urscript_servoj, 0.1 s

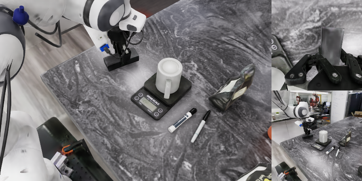R joints -22 -6 42 -135 4 130 34, 460 167 39, -1 -2 -100, 30 95 -2, 48. Camera 45 -351 779, 39 42 -82, 72 -69 0
servoj([-0.3779, -0.1015, 0.7255, -2.3492, 0.0697, 2.2689, 0.5930])
rq_move(114)

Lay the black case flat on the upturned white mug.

servoj([-0.3559, -0.2296, 0.6707, -2.2607, 0.1666, 2.0795, 0.5093])
rq_move(231)
